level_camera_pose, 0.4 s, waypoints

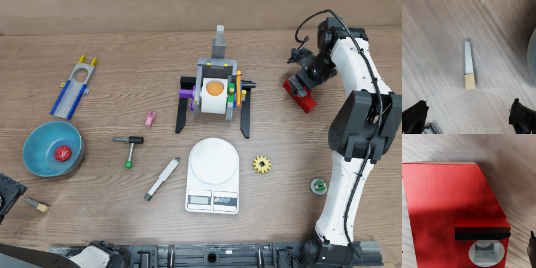R 328 747 445, -3 100 8, 83 -2 55, 89. L -481 659 69, -23 97 12, 48 0 88, 63. Camera 792, -1 94 35, 100 1 0
R582687361497600508583498555089 L380665267477597512548500588063

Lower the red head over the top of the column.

R582692360496600505584501554089 L380665267477597512548500588064
